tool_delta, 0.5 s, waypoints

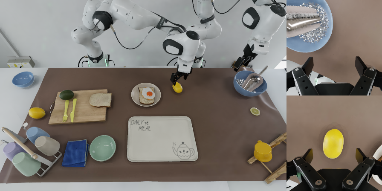R 242 796 701, 0 100 0, -85 0 -52, 88. L 587 681 712, 0 100 0, -86 0 -52, 84. Camera 889, 1 80 60, 100 -1 0

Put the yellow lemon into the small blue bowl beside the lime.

R496498570500500500500 L499500501500500500501
